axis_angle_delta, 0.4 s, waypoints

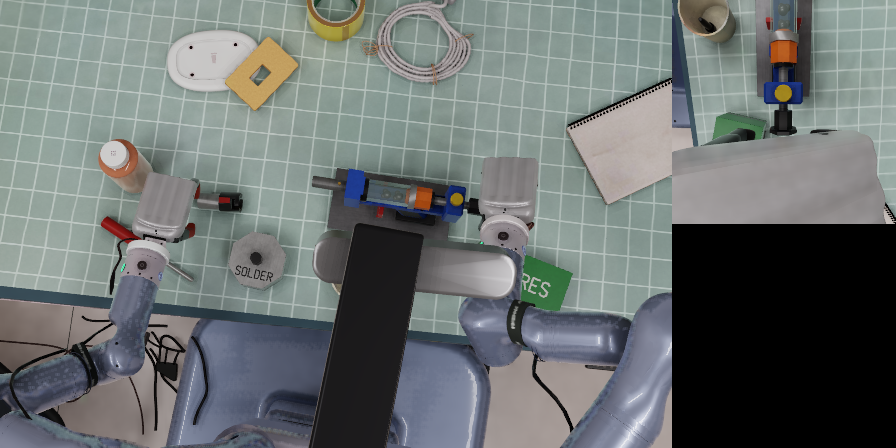R 426 -185 170, 1 17 -99, 100 -3 0, 58, tips -14 55 149, -28 126 147, -27 76 81, -46 82 80, -63 89 75. L 376 270 55, 15 -35 -92, 98 -3 17, 39, tips 13 64 144, 28 119 142, 26 80 79, 43 82 74, 61 89 69. Camera 141 7 1386, 18 2 -98, 13 -99 0

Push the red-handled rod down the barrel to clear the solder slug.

right position: 0.0 0.0 0.0; rotation: 0.26 -0.45 -0.86 0.1; gripper: 5.5; thumb: 0.0 0.0 0.0; index: 0.0 0.0 0.0
left position: -4.8 6.9 1.4; rotation: 0.61 0.21 -0.77 21.6; gripper: 3.9; thumb: 0.0 0.1 0.0; index: 0.0 -0.1 0.0
